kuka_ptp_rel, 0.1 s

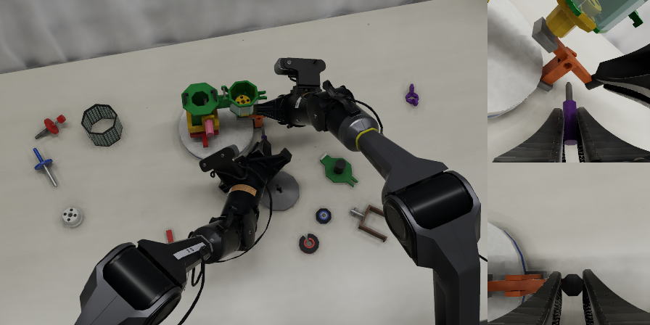R joints 12 127 -90 6 26 14, 520 -143 63, 51 19 -84, 0 -98 -22, 15. L joints -49 139 -80 -42 -38 -23, 450 -86 48, 85 -37 -37, 0 -72 70, 10. Camera -6 9 986, 42 -5 -91, -13 -99 0

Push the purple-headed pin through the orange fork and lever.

R: GRIP(0.0)
L: PTP_REL {A1 -0.19, A2 0.18, A3 -0.16, A4 -0.16, A5 -0.25, A6 0.10}
L: GRIP(0.0)
